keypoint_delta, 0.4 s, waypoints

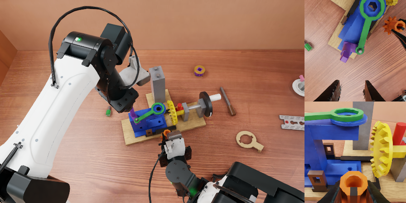R 12 663 240, -24 24 94, 97 0 25, 24. L -107 508 280, 12 99 8, 71 -3 -71, 26. Camera 754, -5 87 49, 100 6 0

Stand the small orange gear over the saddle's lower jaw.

R494503514523502505477502494 L500500500503500497497500503
